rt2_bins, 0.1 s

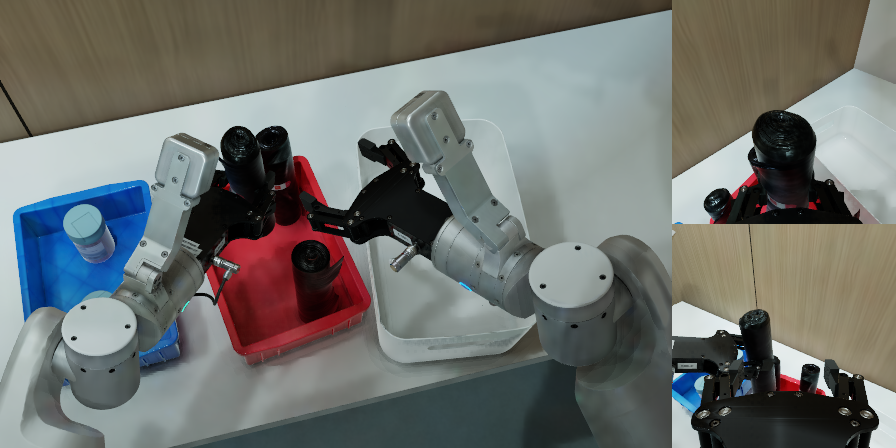R 586 -47 376, 77 52 -36, 56 -83 2, 71. L 650 41 297, 76 -56 -32, -59 -81 1, 33. Camera 193 42 1055, 45 -9 -89, -20 -98 0

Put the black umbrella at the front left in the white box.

0 127 131 129 129 131 131 0 128 126 129 128 128 128 204
